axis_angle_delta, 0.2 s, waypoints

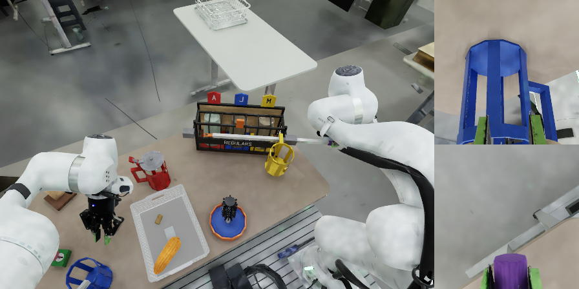R 329 -629 181, -14 -22 -97, -85 52 0, 24. L 378 279 147, -45 38 -81, -64 -77 0, 31. Camera 21 49 943, 53 -27 -80, -45 -89 0

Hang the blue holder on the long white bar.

right position: 0.0 0.0 0.0; rotation: 0.34 0.89 -0.29 0.5; gripper: 0.0
left position: 0.0 0.9 -0.2; rotation: 0.91 0.39 0.17 0.9; gripper: 3.1
